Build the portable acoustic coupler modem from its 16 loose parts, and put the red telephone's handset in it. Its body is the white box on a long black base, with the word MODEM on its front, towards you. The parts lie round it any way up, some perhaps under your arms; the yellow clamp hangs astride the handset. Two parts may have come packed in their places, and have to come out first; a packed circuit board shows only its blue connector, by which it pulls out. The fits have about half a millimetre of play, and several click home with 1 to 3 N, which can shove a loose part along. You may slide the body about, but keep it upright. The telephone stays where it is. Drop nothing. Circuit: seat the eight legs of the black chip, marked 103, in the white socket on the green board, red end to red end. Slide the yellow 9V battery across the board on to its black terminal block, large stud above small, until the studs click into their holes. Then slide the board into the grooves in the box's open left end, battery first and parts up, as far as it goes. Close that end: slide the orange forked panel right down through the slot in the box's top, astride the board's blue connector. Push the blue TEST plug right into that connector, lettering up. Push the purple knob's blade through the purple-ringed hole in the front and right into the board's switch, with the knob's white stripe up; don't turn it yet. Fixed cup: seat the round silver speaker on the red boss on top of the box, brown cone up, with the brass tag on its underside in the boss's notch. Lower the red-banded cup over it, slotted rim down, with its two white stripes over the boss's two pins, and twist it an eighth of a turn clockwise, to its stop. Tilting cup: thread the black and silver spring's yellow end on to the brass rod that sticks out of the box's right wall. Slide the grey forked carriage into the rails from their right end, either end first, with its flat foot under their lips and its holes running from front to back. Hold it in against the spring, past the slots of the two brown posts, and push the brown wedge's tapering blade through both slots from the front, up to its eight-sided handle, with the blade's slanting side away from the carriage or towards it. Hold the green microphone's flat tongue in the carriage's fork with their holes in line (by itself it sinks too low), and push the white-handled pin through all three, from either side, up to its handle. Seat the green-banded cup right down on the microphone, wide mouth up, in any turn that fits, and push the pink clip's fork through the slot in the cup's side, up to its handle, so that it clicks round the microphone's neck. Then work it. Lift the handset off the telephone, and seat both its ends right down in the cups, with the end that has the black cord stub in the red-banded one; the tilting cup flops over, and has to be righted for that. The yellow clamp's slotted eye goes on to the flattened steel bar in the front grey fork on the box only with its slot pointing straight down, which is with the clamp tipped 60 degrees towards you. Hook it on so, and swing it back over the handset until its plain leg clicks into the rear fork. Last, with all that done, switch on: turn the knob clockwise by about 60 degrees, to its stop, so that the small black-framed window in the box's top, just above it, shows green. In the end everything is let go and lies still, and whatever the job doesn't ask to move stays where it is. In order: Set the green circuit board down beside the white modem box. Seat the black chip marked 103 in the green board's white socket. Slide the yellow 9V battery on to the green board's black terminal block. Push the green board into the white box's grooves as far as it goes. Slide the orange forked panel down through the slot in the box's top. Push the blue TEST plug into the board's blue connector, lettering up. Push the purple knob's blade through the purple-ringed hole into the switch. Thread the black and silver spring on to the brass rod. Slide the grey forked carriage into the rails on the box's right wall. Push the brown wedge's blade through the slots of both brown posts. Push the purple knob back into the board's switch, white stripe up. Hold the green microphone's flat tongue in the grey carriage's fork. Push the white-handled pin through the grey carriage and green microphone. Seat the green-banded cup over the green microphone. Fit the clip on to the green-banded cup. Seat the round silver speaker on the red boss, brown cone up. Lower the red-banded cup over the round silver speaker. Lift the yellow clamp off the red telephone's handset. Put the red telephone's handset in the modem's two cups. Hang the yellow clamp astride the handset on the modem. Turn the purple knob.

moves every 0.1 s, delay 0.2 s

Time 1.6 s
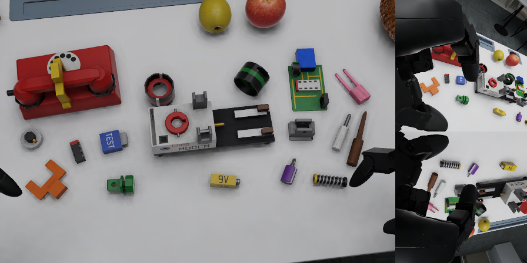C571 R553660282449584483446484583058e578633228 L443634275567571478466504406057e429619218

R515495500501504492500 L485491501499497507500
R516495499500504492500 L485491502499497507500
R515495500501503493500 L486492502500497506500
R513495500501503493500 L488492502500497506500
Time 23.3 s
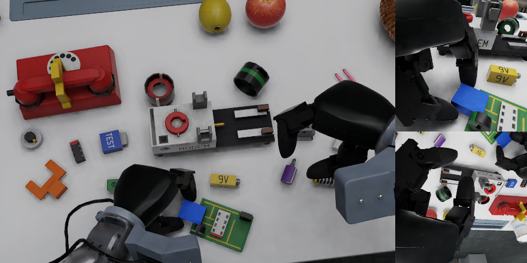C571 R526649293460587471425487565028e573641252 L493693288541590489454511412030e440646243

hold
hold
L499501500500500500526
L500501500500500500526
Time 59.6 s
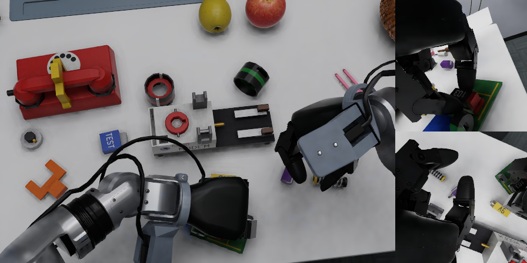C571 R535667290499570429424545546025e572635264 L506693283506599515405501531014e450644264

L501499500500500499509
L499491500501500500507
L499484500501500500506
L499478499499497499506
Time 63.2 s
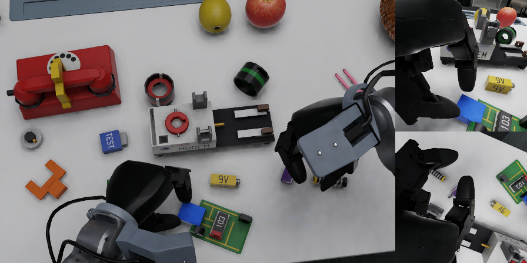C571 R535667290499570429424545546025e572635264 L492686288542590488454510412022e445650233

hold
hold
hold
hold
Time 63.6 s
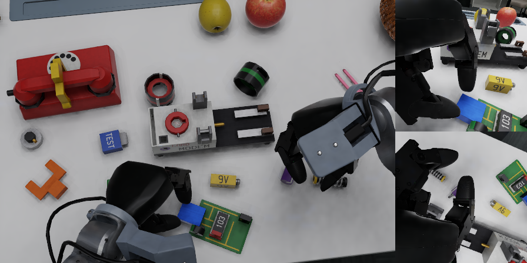C571 R535667290499570429424545546025e572635264 L492686287542590488454510412022e445650232

hold
L500500500500500500526
L500500500500500500526
L500500500500500500522
L500500500500500500515
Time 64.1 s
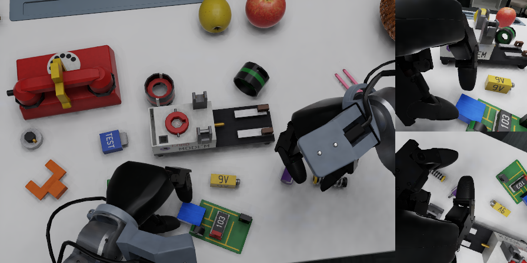C571 R535667290499570429424545546025e572635264 L492686287542590488453510412034e445650232

L500500500500500500510
L500500500500500500508
L500500500500500500506
L500500500500500500506
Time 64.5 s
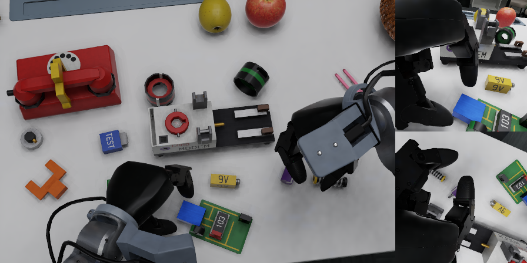C571 R535667290499570429424545546025e572635264 L492686287542590488453510412042e445650232

L500500500500500500505
L501505500500500500505
L502509500500501501505
L502512500500501501505
L503511501501501501505
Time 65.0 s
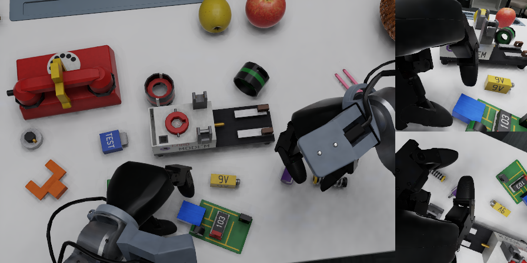C571 R535667290499570429424545546025e572635264 L492688287541590488453510412043e445650233

L502507501501501500505
L502506501500501500505
L502506502500500500505
L502507502500500500505
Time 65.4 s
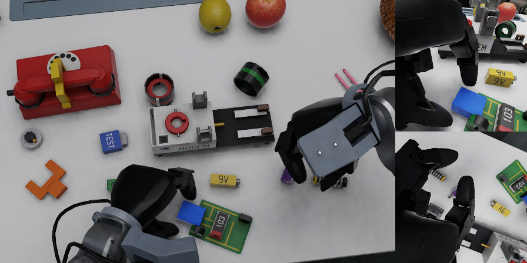C571 R535667290499570429424545546025e572635264 L493690287541590488452510413044e446650233

L502507501
L501505501
L501502501
hold
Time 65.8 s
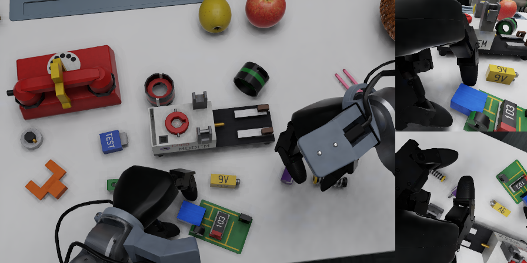C571 R535667290499570429424545546025e572635264 L493693287541590488453510413044e447651234

L501500501
L501500501
L501500502
L501500501
L501500501500500500468
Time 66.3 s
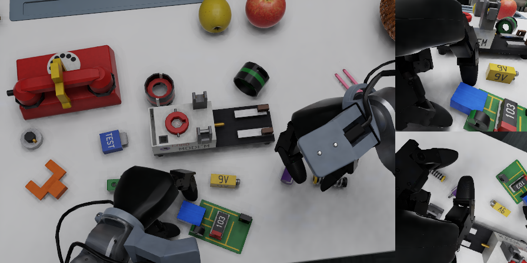C571 R535667290499570429424545546025e572635264 L493693287541590488452510413044e447651234

L501500500500500500468
L500500500500500500476
L500500500500500500487
L500500500500500500487
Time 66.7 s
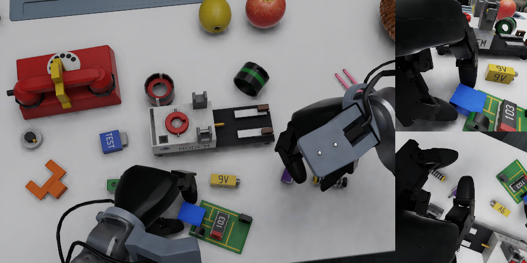C571 R535667290499570429424545546025e573635264 L493693287541590489452511413030e447651234

L500500500500500500487
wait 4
R507489504502506505509
R513478507504512509509
R508477509506516513508
R497483509507518514506
R488493508507519513505
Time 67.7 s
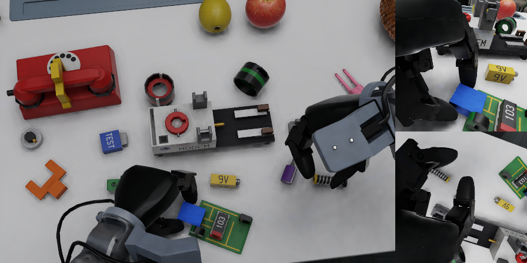C571 R538663292486572432426539555029e574635261 L493693287541590489452511413030e447651234

R484497508507519511505
R480501507507520510505
R479504507507520508505
R479508506508521505505
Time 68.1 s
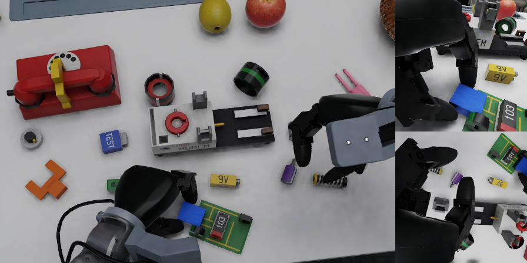C571 R531663295458571444438523575029e574638256 L493693287541590489452511413030e447651234

R479510506508521503505
R478512505507522502505
R477513504507522501500
R478514503507521499500
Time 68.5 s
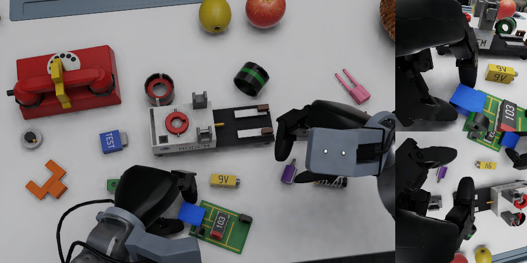C571 R524665297443572460456515589030e570644252 L493693287541590489452511413030e447651234

R479515503507521497500
R479516502506521495500
R479518501506521494500
R481519500506520493500
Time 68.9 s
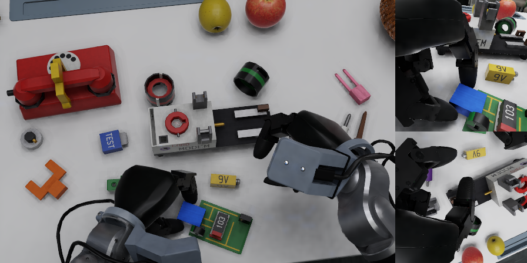C571 R516670300436574481481508598030e563650248 L493693287541590489452511413030e447651234

R482520499506518492500
R489515498504512493500
R492515497503507494500
R493514498502503496500
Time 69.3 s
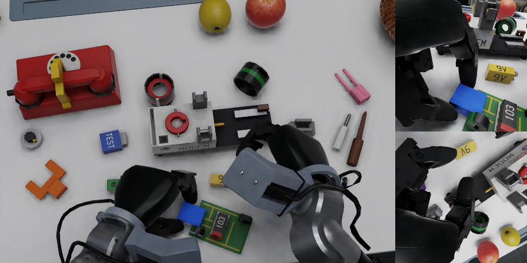C571 R510676301438579501504503600030e554655246 L493693287541590489452511413030e447651234

R490515498501502497500
R491512498
R491510497502500498500
R492509497
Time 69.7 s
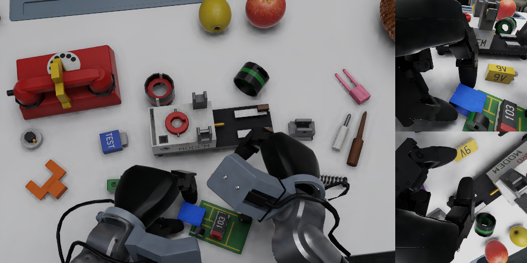C571 R509681302442581505510501599030e550656244 L493693287541590489452511413030e447651234

R491508497501500499500
R491508497
R491507496501500499500
R492504496
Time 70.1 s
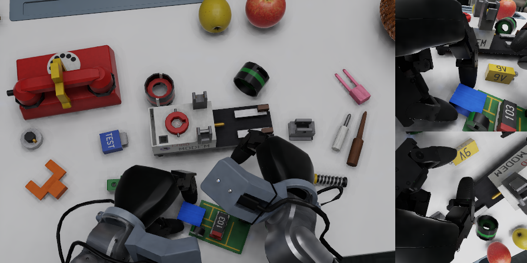C571 R508684302443582507513500599030e548656243 L493693287541590489452511413030e447651234

R492501496
R493499497
R493499497
R493499497
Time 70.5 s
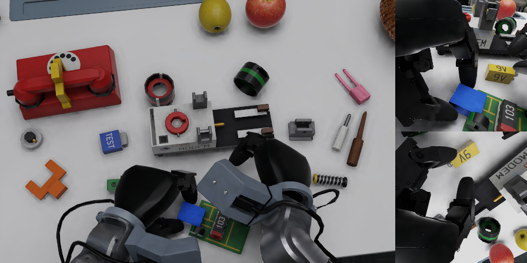C571 R508686302444582508514500599030e547656243 L493693287541590489452511413030e447651234

R493499497
R494499497
R497500498
R498500499
hold
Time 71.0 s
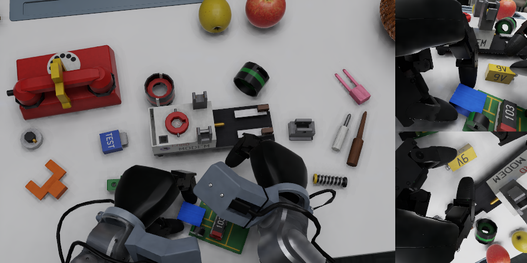C571 R507686301444582507512499599030e546656243 L493693287541590489452511413030e447651234

hold
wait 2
R499505500
R498509500
R497512500
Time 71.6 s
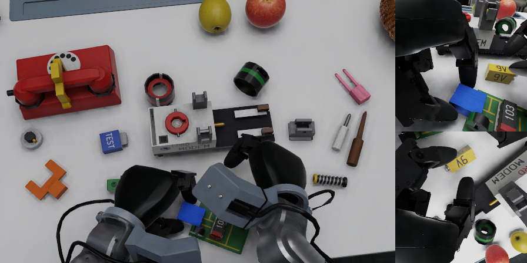C571 R506686301444582508512498599030e546657242 L493693287541590489452511413030e447651234

R497511499
R498508499
R499505499e501500501 Le500500500
R498505499
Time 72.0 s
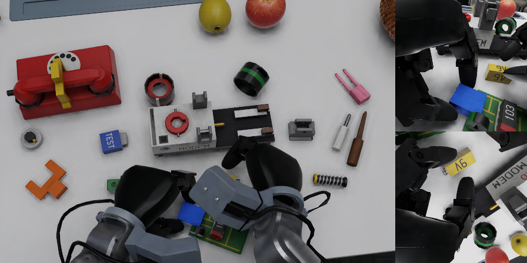C571 R505689301444583508512498599030e545657242 L493693287541590489452511413030e447651234

R498507499
R497507500
R496507500
R497505500
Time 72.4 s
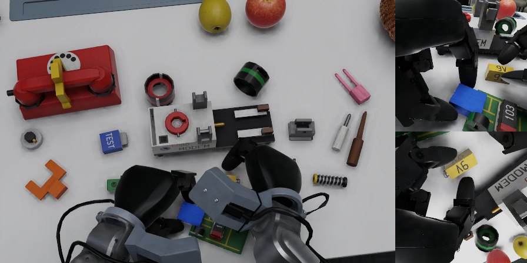C571 R505691301444583508512498599030e545657242 L493693287541590489452511413030e447651234

R498503500
hold
hold
R499500500499500502468
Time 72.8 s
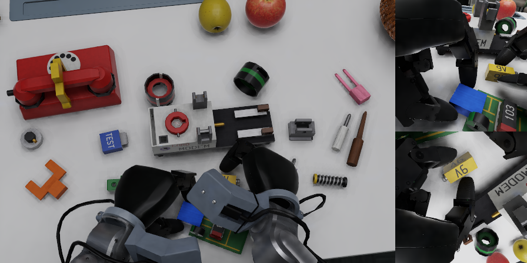C571 R505692301444583508512498599030e545657242 L493693287541590489452511413030e447651234

R499500500499500502468
R499500500499500501478
R500500500500500500487
R500500500500500500487
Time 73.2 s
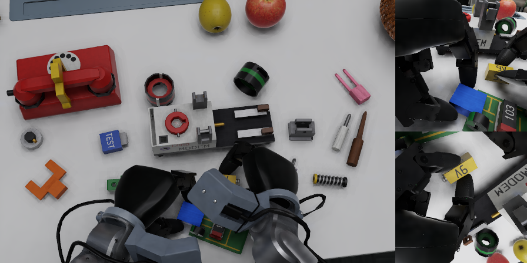C571 R504692301443582508512499599015e545657242 L493693287541590489452511413030e447651234

R500500500500500500487
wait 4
R500499500500498500490
R500497500500496500490
R500496500500495500490
R499494500500495501490
R498493500500494501490
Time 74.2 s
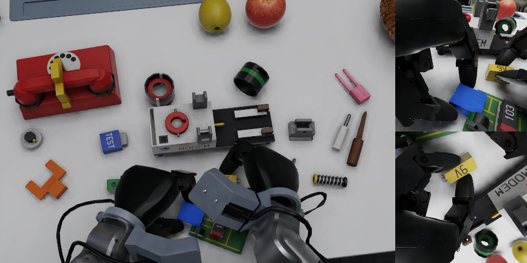C571 R505692301444583505509499600015e546657243 L493693287541590489452511413030e447651234

R498492500501493501490
R499491500501491501490
R499490499501490501490
R499485497501486501490
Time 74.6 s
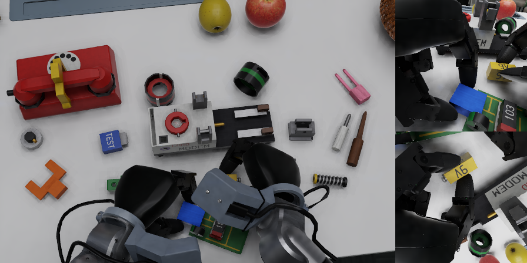C571 R505690300444583500499500600015e550656244 L493693287541590489452511413030e447651234

R498481494501484501490
R499476489501480501490
R499474485500478502490
R500475481501477502490
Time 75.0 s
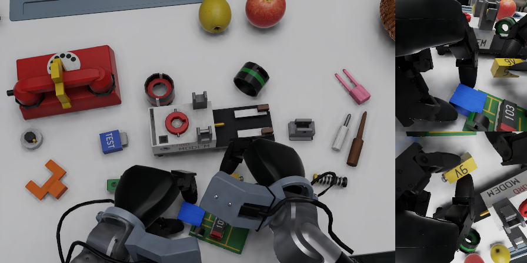C571 R505685298444583490483500598015e555654246 L493693287541590489452511413030e447651234

R499476478501477502490
R500483475501477502490
R501489472500477501490
R501498472500477502490
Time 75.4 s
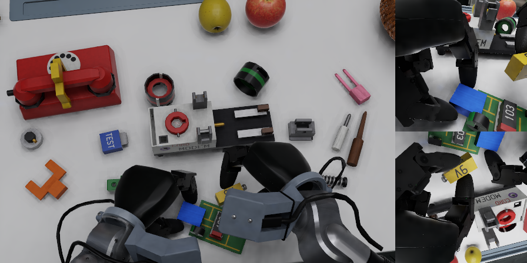C571 R506678289449583476456499590015e563650246 L493693287541590489452511413030e447651234

R501503474501477502490
R502511477501477502490
R503517480500478501490
R502513487500486501490
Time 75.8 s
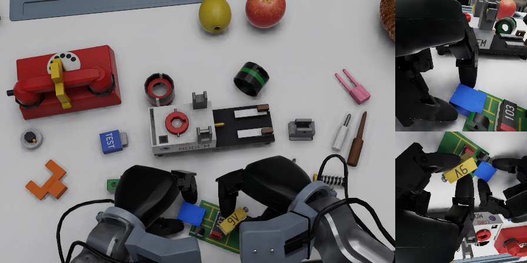C571 R508680277458582461430499572015e569646246 L493693287541590489452511413030e447651234

R502512492500486501490
R503512495500486500490
R504513496500487500490
R504512497499487500490
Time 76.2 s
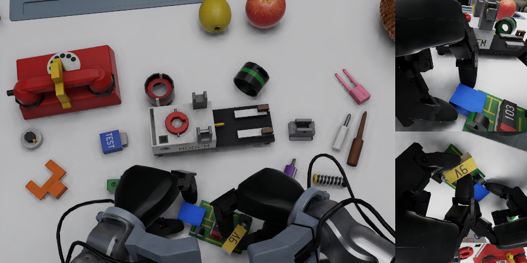C571 R508684274465582455419498559015e570645248 L493693287541590489452511413030e447651234

R504510500499487500490
R504509502499487500490
R503506501499492500490
R503505503499495501490
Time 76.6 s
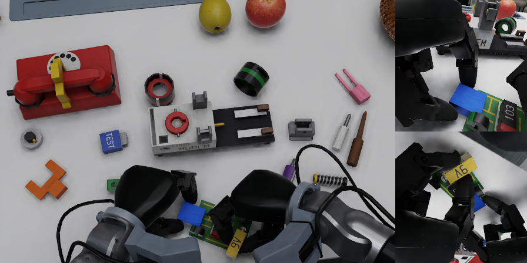C571 R509688273474583450410498544015e570644253 L493693287541590489452511413030e447651234

R503504505499497501490
R503505507500498501490
R503503506
R502501505
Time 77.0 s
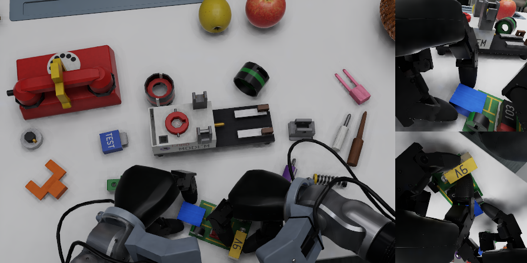C571 R510691272478582448407499538015e568645255 L493693287541590489452511413030e447651234

R502499505
R501499505
R501499505
R501498505
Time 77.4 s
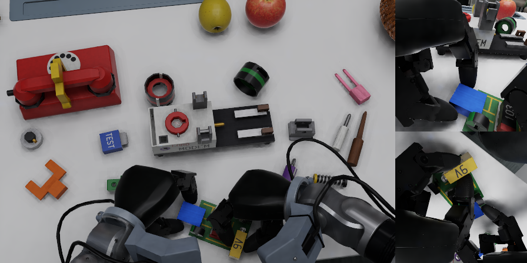C571 R510691273478582447407499537015e568645256 L493693287541590489452511413030e447651234

R502498505
R501499504
R501499502
hold
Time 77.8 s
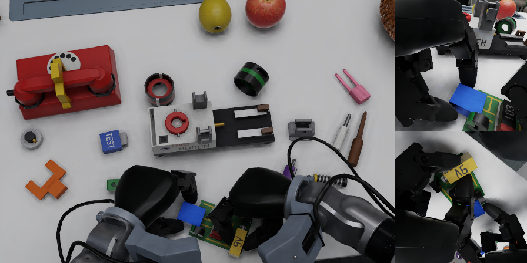C571 R510691274477582448408498538015e568645256 L493693287541590489452511413030e447651234

hold
hold
hold
R500500501
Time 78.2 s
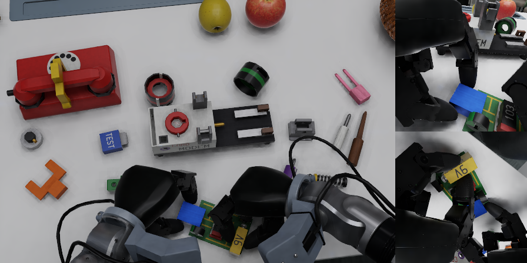C571 R510691274477582448408498539015e568645256 L493693287541590489452511413030e447651234

R500500502
R501500503500499500490
R502501503
R501501503
R501501503
R501501503
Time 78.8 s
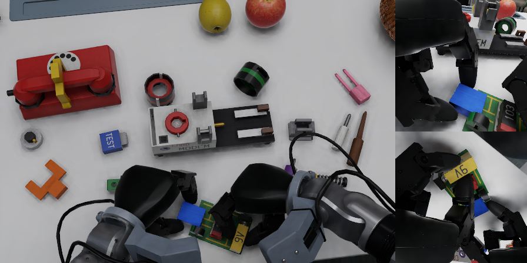C571 R511691275477582448408498538015e568644257 L493693287541590489452511413030e447651234

R501501503
R501501503
R501501502
R501501502
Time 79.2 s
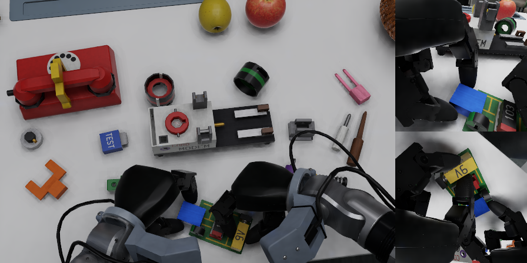C571 R511691276477582448407498537015e568644258 L493693288541590489452511413030e447651234

R501500502
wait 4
R500500499
R499500497
R498500496500499500490
R497499494
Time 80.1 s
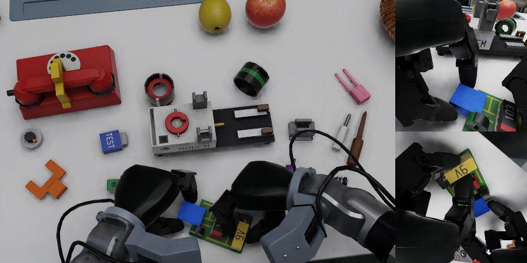C571 R511691276477582448408498538015e568644258 L493693288541590489452511413030e447651234

R498499494
R498499495
R498500496
R498500496
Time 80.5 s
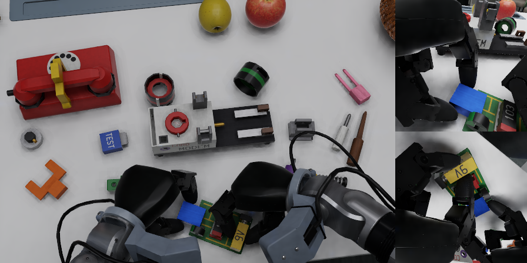C571 R511691275477582448408498538015e568644258 L493693288541590489452511413030e447651234

R498500496
R498500496
R499500496
R499501496
R500501497
hold
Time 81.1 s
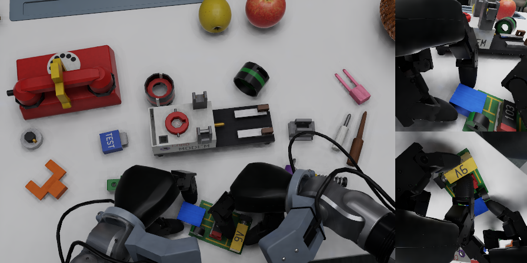C571 R511691275477582448407498537015e568644257 L493693287541590488452510413030e447651234

hold
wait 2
R500501501501501500490
R501501503502502499490
R501501504
